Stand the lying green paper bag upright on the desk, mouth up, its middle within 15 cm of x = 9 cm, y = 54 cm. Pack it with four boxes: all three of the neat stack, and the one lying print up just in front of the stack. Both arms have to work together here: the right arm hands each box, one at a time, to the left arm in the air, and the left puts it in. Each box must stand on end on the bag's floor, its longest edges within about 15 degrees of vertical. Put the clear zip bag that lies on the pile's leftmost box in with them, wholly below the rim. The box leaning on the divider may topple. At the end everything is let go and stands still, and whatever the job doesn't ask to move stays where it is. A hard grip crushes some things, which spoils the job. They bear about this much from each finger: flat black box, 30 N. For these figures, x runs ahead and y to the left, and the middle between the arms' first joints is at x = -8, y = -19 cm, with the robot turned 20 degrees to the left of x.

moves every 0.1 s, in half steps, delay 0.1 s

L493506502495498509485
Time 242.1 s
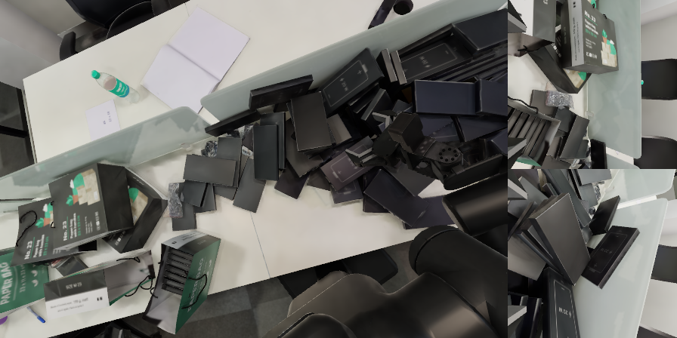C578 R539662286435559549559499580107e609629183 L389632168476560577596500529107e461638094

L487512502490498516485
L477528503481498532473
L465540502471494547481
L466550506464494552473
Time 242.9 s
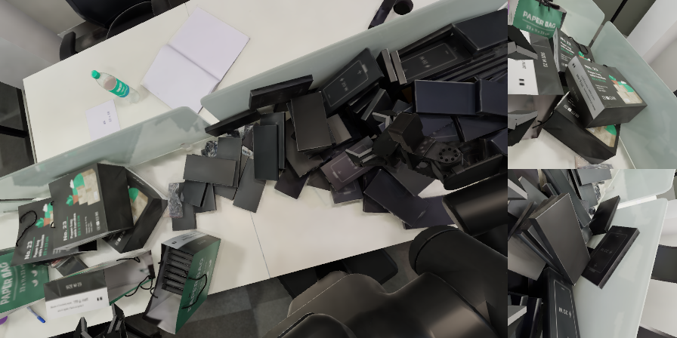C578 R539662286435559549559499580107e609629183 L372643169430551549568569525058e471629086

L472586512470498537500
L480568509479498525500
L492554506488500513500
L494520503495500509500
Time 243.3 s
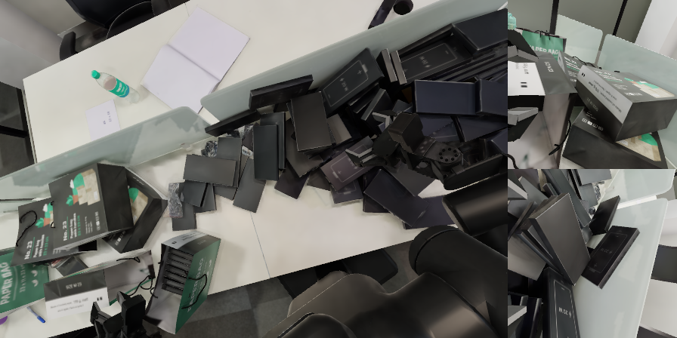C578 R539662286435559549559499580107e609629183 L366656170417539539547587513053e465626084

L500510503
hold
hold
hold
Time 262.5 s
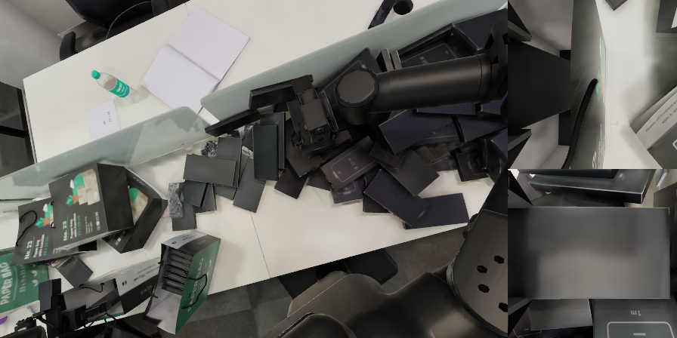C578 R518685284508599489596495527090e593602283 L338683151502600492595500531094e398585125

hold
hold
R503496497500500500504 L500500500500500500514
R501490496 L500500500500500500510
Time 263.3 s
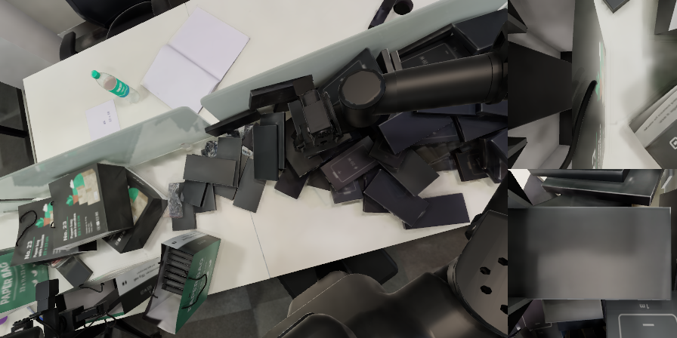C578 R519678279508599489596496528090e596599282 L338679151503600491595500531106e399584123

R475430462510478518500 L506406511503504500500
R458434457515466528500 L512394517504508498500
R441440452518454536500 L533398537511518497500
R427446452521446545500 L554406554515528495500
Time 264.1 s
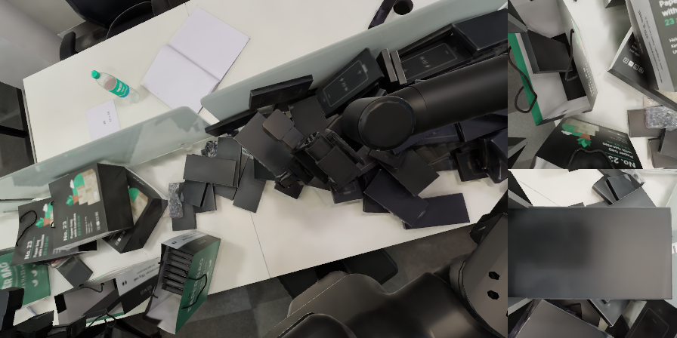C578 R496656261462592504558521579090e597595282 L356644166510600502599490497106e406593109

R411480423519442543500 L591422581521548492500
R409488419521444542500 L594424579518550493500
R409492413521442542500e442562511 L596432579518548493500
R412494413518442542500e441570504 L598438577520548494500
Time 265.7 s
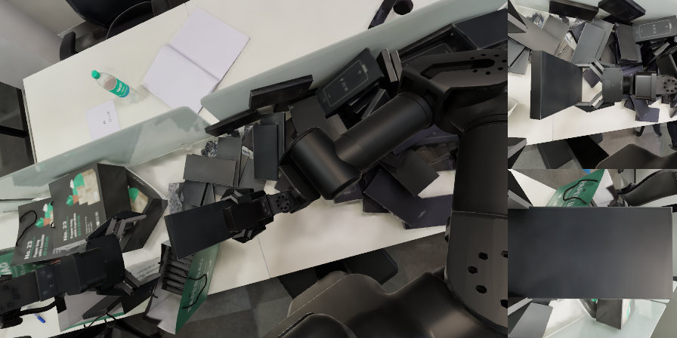C578 R457651229419553474469500595090e575614286 L436612222547587515531500405106e401562130

hold
hold
hold
L504508501500500503500
L509516503500500506500
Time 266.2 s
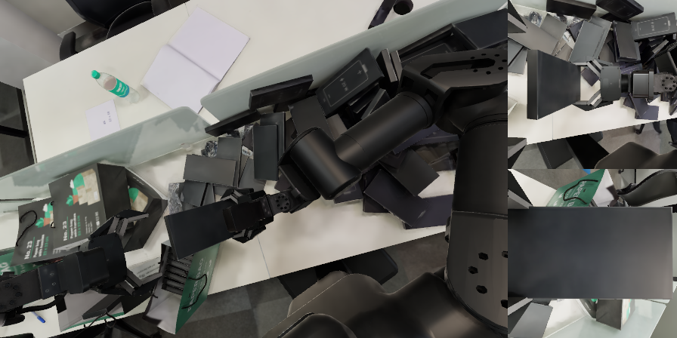C578 R457651229419553474469500595090e575614286 L437613223547587515530499405106e401562131

L518530504499500507500
L526540505499500507500
L527542504
L524540501497502503500
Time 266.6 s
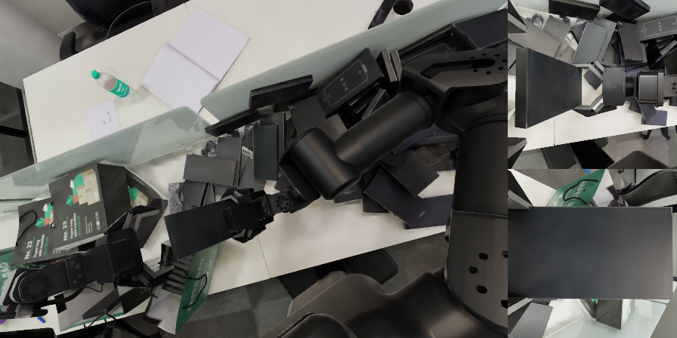C578 R457651229419553474469500595090e575614286 L441619225543589515531502405106e401561134

L516530498
L511520497
L507512498500500500482
L506506497500502500482
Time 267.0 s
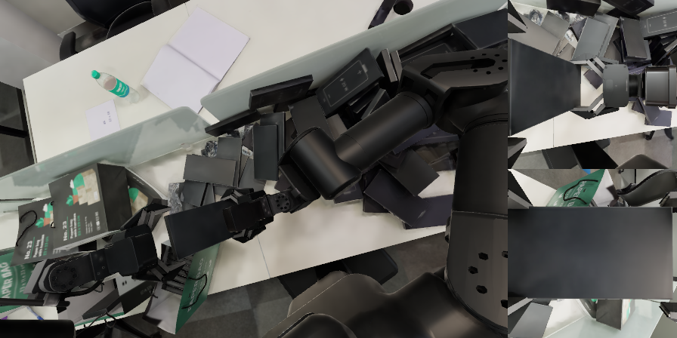C578 R457651229419553474469500595090e575614286 L443623225542590515531501405104e400560136

L503502497499502499486
L501502499499500499494
L501502499499500499494
L501502499500500500494
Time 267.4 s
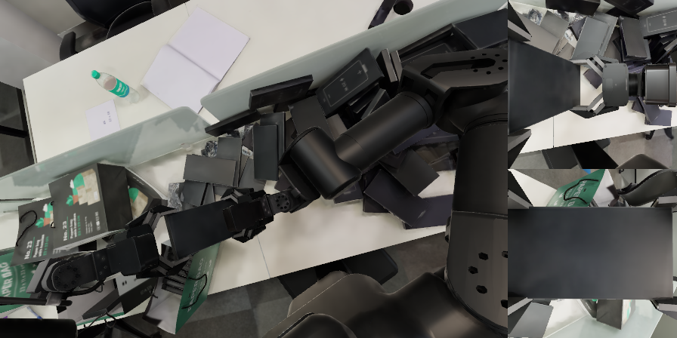C578 R458651229419553474469500595090e575614286 L443624225542589515530501405094e400560136

L501502499500500500504
R500498497500500500514
R499498499500500500512
R499498499500500500508
hold
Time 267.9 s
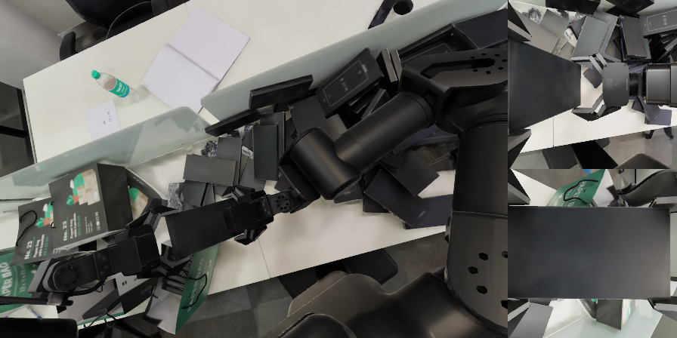C578 R458651229419553474469500595101e575614286 L443624225542589514530501405094e400560136

hold
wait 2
R506498503500500500505
R510494504500500500505
R527486512497504497500 L486494495499496501500
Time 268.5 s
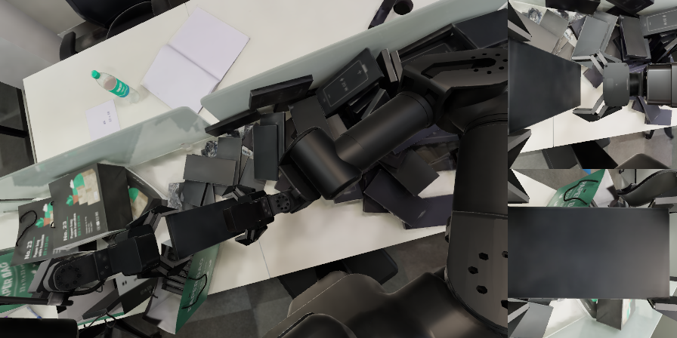C578 R458650229419553474469500595105e577612286 L443624225542589514530501405094e400561135

R543478519497508494500 L474488489496492502500
R556480537493522485500 L451480478494484503500
R565486548488532475500 L430476472493476504500
R565496559485544466500 L410474458490462507500
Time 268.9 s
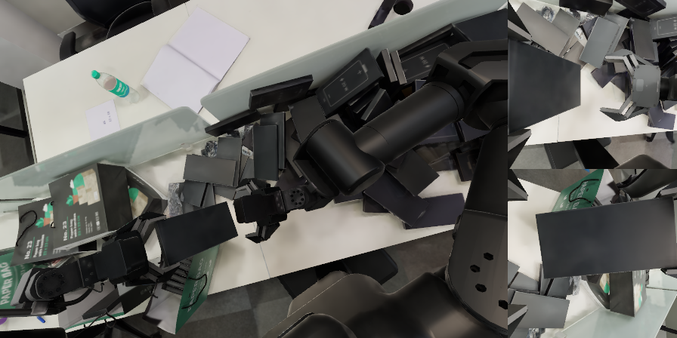C578 R468647234422560480481508598106e584608285 L436622221540591514538497407094e401562131

R562504565482554458500 L397476449487452507500
R562508565481556457500e520486494 L391480440485444507500
R561508569481558457500e520490494 L385484435482438510500
R562512565478558457500 L383486432480438512500
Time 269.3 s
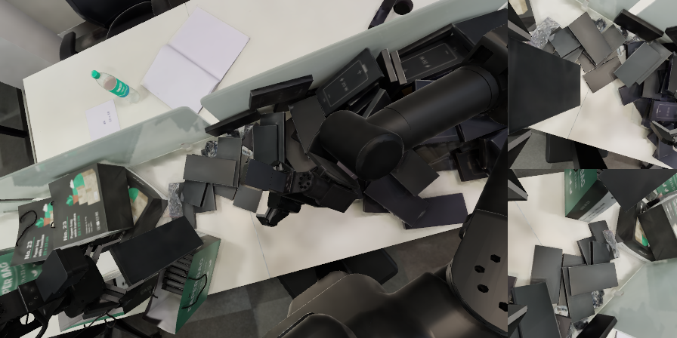C578 R482649247441580497524521595106e590602284 L414618209528595515569491428094e403567121

R562512565478558457500 L384488430482438510500
R565516568479556455500 L385494429483442509500
R565522568479556458500 L388498429485448507500
R567538575481554459500 L387504425486454506500
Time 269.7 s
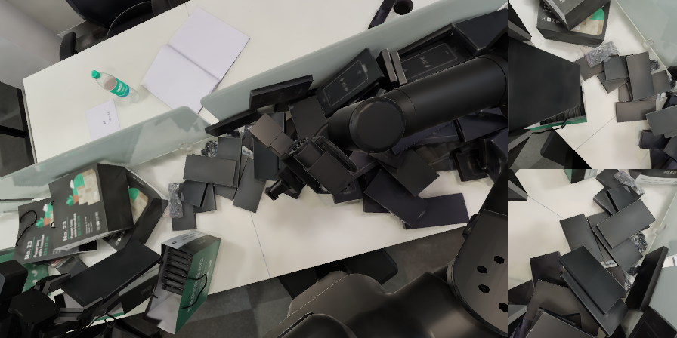C578 R496652260471596501567520571106e593599283 L389616194514598511593491466094e404570116

R571556579482548461500 L387510422487458505500
R572572580484544465500 L388514420487460505500
R571582579484542468500 L389514419487462505500
R558578561487534473500 L388512418487462505500e506466508
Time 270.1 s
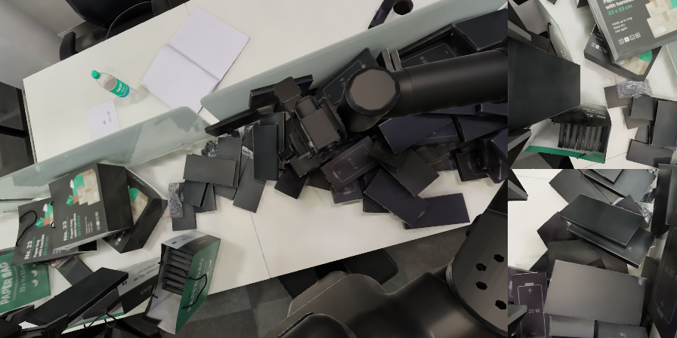C578 R510663276496600495590506542106e596599282 L366619178507600504600493495094e405570114

R543570544491524480500 L385512418489462506500e500460520
R525550521494512489500 L396508423487464507500
R511534505496504496500 L409512430487468505500
R503516497 L435508452492478503500
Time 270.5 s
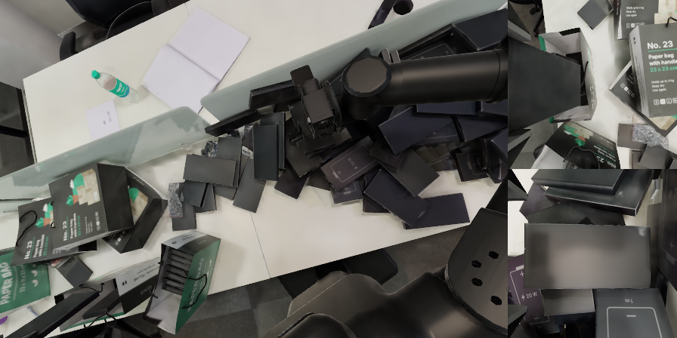C578 R517675284506599489596497529106e596601281 L344621162503600498598498521094e405565117

R503508497 L458506468496486502500
R501504499 L481502488497494500500
R501504499 L493498496e500488508
hold
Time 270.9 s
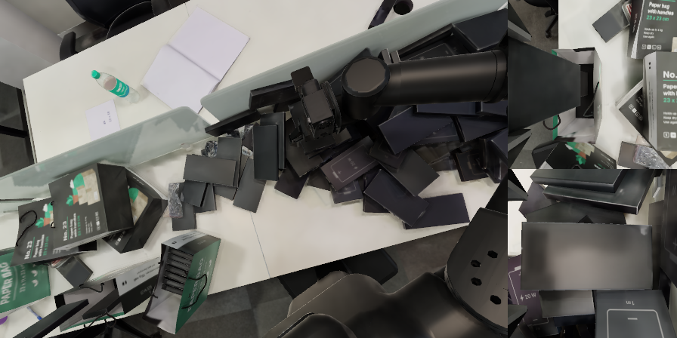C578 R518676284507599488596497529106e596601281 L337622157502600495596499530094e403564121

L497496497
hold
hold
hold
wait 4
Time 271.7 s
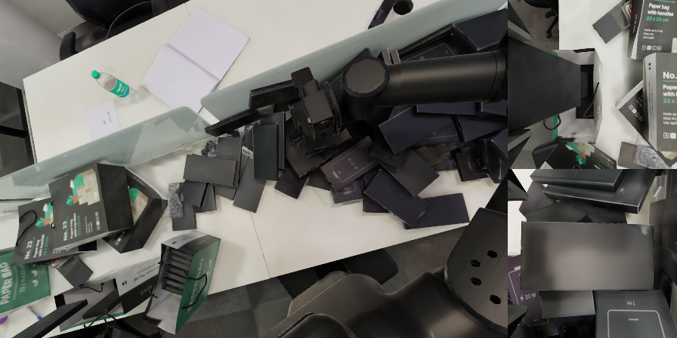C578 R518676284507599488596497529106e596602281 L336622157502600494595500530094e403563121

hold
L500510497
L500518497499498501500
L501546496
L503568494497498497500
L506592494
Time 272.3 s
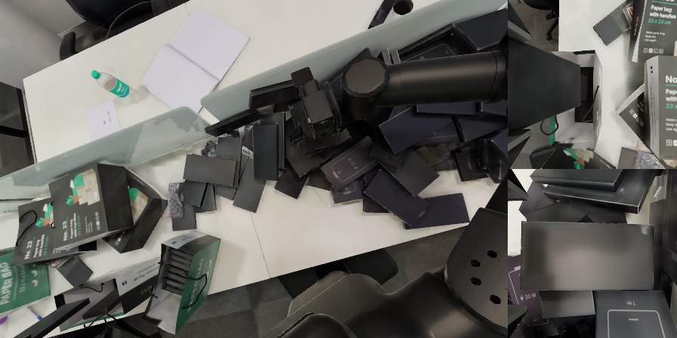C578 R518676284507599488596497529106e596602281 L336627156501600493595501531094e403566121

L504602496
R501506501 L507608496
R501512501e496492504 L508608497
R504522501500502497500e492494506 L507608496
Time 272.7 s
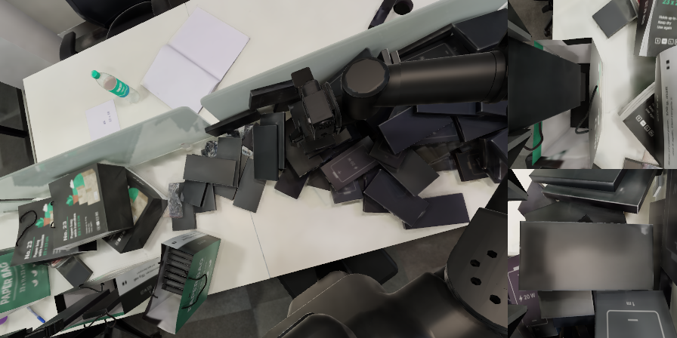C578 R518678283507599487596497529106e595602282 L336650155501600493595501531094e400576121

R504526507 L504608493
R503534503500500497500 L505604491
R504538501 L505598489
R506534497 L504580493
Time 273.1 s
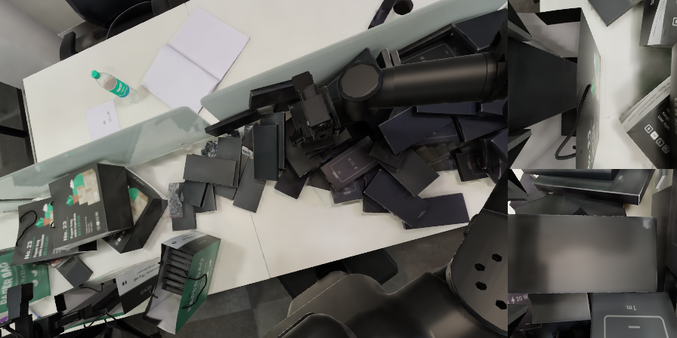C578 R518683285508599488596496528106e594602282 L336668155502600494595500531094e399581124

R504528496 L503566491
R501518496 L503548494
R501510499 L503538494
R501504501500502500480 L503524497
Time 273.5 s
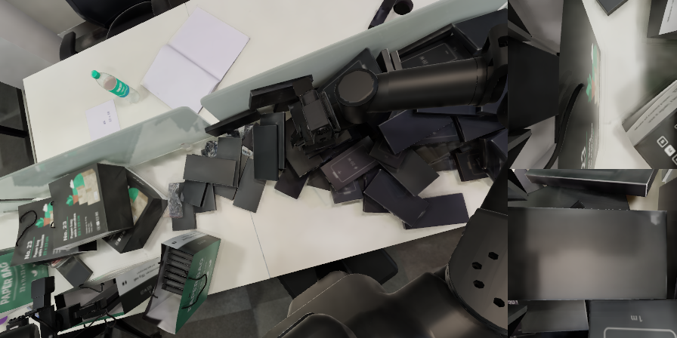C578 R519688284508599488596495529106e593604282 L336680154502600493595500532094e397584127

R500504500500502500480 L501516496
R500502500500500500485 L500508497
R500500500499500499493 L501504499
R501500499499500499493
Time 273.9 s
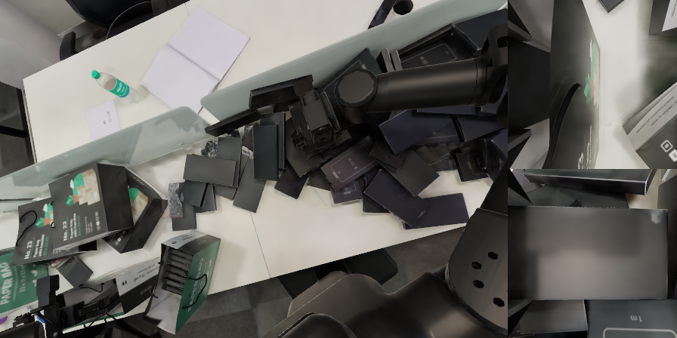C578 R519689284508599487596495528093e593604282 L336683154502600493595500531094e397585128

R500500500500500500493
hold
R500500500500500500504
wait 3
R503494497 L501502499500500500514
R503488494 L501500499500500500509
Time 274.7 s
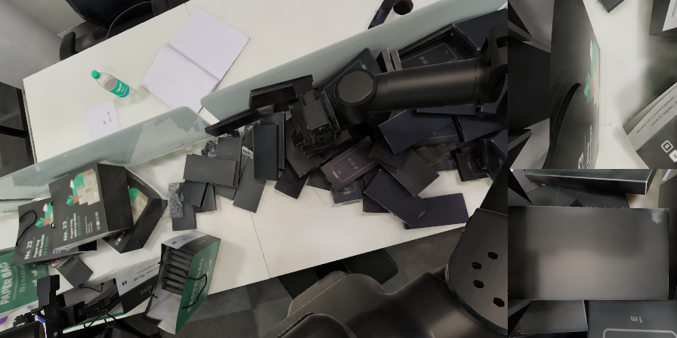C578 R519689284509599487596495528093e593604282 L336683154502600493595500532095e397585128

R505466486 L501492499500500500510
R507448481 L500484500500500500505
R495430473504492507500 L499454501
R487422465507486513500 L499430501
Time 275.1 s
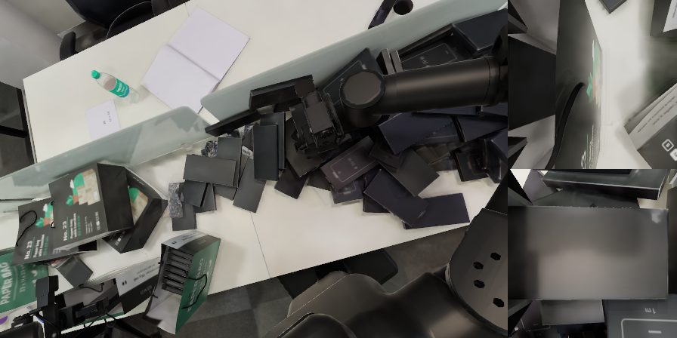C578 R520682279508599487595496529093e596601281 L337680153502600492595500531106e398584127

R459420456515468528500 L503406511506504500500
R437424453521454539500 L510392515506508500500
R421424447522444546500 L532394536510518498500
R415426447525440549500 L552402553515528495500
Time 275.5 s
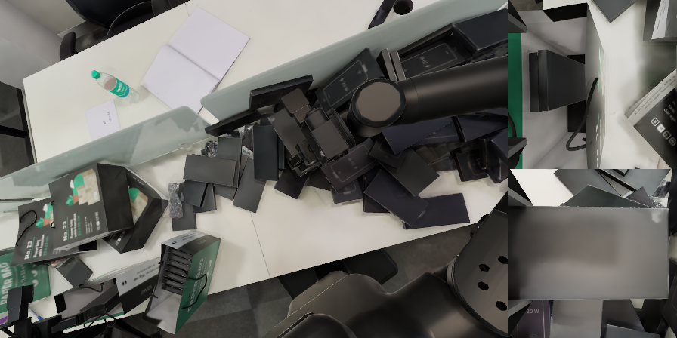C578 R510666270488599497584512554093e599597280 L339661154503600492596499527106e400582120

R410436441525440549500 L575414566520538494500
R405446434525440549500 L589420577524546492500
R401464424525438549500 L602424590525552491500
R399476417525438549500 L601420588525552491500e511518486
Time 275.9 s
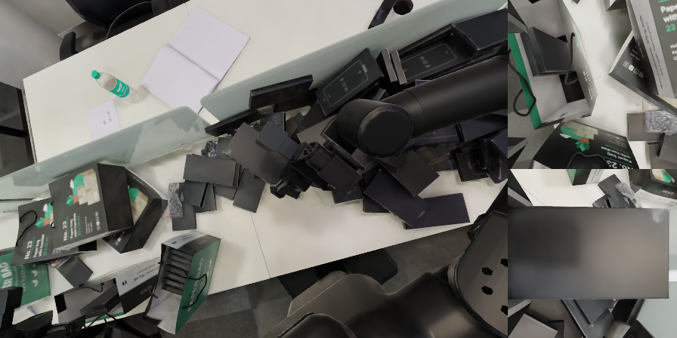C578 R491655257453588502545522587093e595598282 L355645167509600502600491498106e405592110

R400486410521438548500 L594418579521550492500e501482493
R400492407521438548500e438576504 L592422572518548493500
R408494414519444543500e438580499 L598430574518548493500
R415494421515450539500 L599436573520548494500
